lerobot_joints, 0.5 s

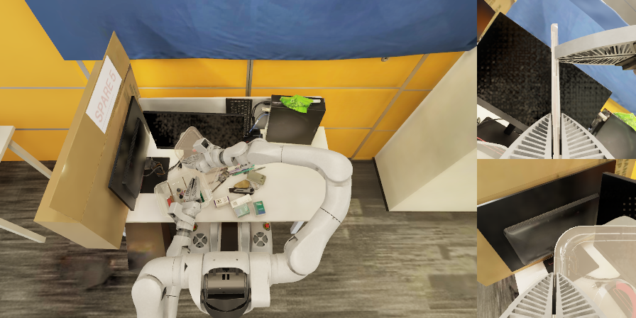R joints 32 -39 -111 -118 121 -23 -8, 475 185 376, 25 75 -62, 88 -44 -17, 1. L joints 141 4 6 -146 -32 0 -3, 432 146 290, 99 -16 1, -13 -81 58, 10. Camera -130 -25 1473, 49 -2 -87, -3 -100 1
{"right_j1.pos": 31.6, "right_j2.pos": -38.7, "right_j3.pos": -111.5, "right_j4.pos": -118.4, "right_j5.pos": 121.0, "right_j6.pos": -23.5, "right_j7.pos": -8.1, "right_grip.pos": 1, "left_j1.pos": 141.0, "left_j2.pos": 3.5, "left_j3.pos": 6.2, "left_j4.pos": -145.7, "left_j5.pos": -32.1, "left_j6.pos": 0.3, "left_j7.pos": -2.5, "left_grip.pos": 8}

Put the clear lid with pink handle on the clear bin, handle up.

{"right_j1.pos": 32.8, "right_j2.pos": -40.8, "right_j3.pos": -111.4, "right_j4.pos": -119.9, "right_j5.pos": 121.4, "right_j6.pos": -24.5, "right_j7.pos": -7.7, "right_grip.pos": 13, "left_j1.pos": 141.0, "left_j2.pos": 3.5, "left_j3.pos": 6.4, "left_j4.pos": -145.7, "left_j5.pos": -31.9, "left_j6.pos": 0.3, "left_j7.pos": -2.6, "left_grip.pos": 0}
